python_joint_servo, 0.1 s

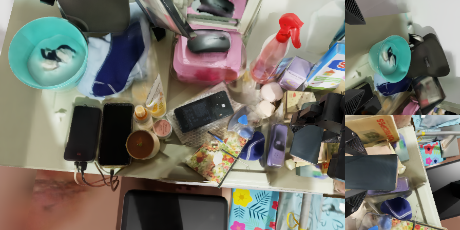R joints 28 -124 -18 -124 1 -26 58, 317 -270 109, -3 -3 -100, 26 96 -4, 60. L joints 26 25 76 -151 8 73 -86, 268 447 227, 76 -30 -58, -38 -93 0, 103. Camera 177 30 731, 24 2 -97, 9 -100 0
right.servo_j([0.492, -2.173, -0.314, -2.163, 0.013, -0.453, 1.008])
right.gripper.move(0.060)
left.servo_j([0.457, 0.444, 1.318, -2.628, 0.148, 1.272, -1.501])
left.gripper.move(0.103)

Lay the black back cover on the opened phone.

right.servo_j([0.439, -2.159, -0.302, -2.202, -0.015, -0.444, 1.039])
right.gripper.move(0.020)
